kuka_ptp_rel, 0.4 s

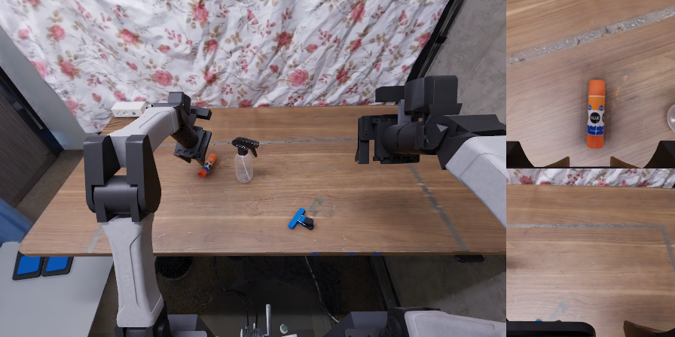R joints 1 73 72 -41 1 0, 341 -247 234, 75 0 -66, 0 -100 1, 72. L joints -1 125 108 -45 6 15, 498 236 80, 45 -12 -88, -30 -95 -2, 47. Camera -66 37 637, 69 1 -73, -1 -100 -2

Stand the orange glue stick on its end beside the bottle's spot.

L: PTP_REL {A1 -0.10, A2 2.47, A3 3.07, A4 -1.64, A5 -0.06, A6 0.21}
L: GRIP(47.4)
